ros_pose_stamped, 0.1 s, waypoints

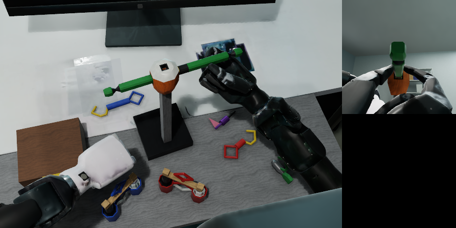R 506 -75 304, -11 70 70, 99 16 1, 13, tips 3 92 172, 5 131 183, -7 91 119, -27 92 121, -46 95 119. L 407 128 109, 24 -11 -97, 31 -93 18, 0, tips 14 113 161, 16 140 167, 22 103 108, 41 105 108, 58 110 104. Camera 107 80 868, 47 -10 -88, -20 -98 0
right_pose: {position: {x: 0.5063, y: -0.0751, z: 0.3035}, orientation: {x: -0.248, y: -0.295, z: -0.600, w: 0.701}}
right_gripper: {position: 0.0131}
right_thumb: {thumb_x: 0.0027, thumb_y: 0.0923, thumb_z: 0.1716}
right_index: {index_x: 0.0052, index_y: 0.1310, index_z: 0.1832}
right_middle: {middle_x: -0.0074, middle_y: 0.0909, middle_z: 0.1193}
right_ring: {ring_x: -0.0275, ring_y: 0.0921, ring_z: 0.1212}
right_little: {little_x: -0.0458, little_y: 0.0950, little_z: 0.1193}
left_pose: {position: {x: 0.4069, y: 0.1284, z: 0.1085}, orientation: {x: 0.977, y: 0.167, z: 0.108, w: 0.075}}
left_gripper: {position: 0.0000}
left_thumb: {thumb_x: 0.0136, thumb_y: 0.1130, thumb_z: 0.1607}
left_index: {index_x: 0.0157, index_y: 0.1401, index_z: 0.1667}
left_middle: {middle_x: 0.0217, middle_y: 0.1027, middle_z: 0.1079}
left_ring: {ring_x: 0.0412, ring_y: 0.1051, ring_z: 0.1082}
left_little: {little_x: 0.0579, little_y: 0.1097, little_z: 0.1045}

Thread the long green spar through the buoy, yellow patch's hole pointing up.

right_pose: {position: {x: 0.5029, y: -0.0559, z: 0.3043}, orientation: {x: -0.246, y: -0.298, z: -0.601, w: 0.699}}
right_gripper: {position: 0.0015}
right_index: {index_x: 0.0052, index_y: 0.1308, index_z: 0.1831}
left_pose: {position: {x: 0.4069, y: 0.1282, z: 0.1087}, orientation: {x: 0.978, y: 0.163, z: 0.110, w: 0.074}}
left_thumb: {thumb_x: 0.0136, thumb_y: 0.1122, thumb_z: 0.1610}
left_index: {index_x: 0.0156, index_y: 0.1393, index_z: 0.1664}
